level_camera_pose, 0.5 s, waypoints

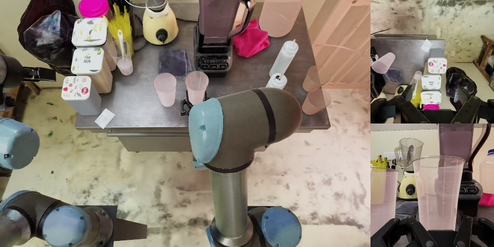R 35 950 554, -6 -2 100, 100 0 6, 71. L -408 592 395, 1 88 47, -100 1 0, 88. Camera 1016, -1 92 40, 100 1 0
R509737389494498600600500506071 L398648349501588547400501500088

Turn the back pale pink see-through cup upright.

R509739389494498600600500506070
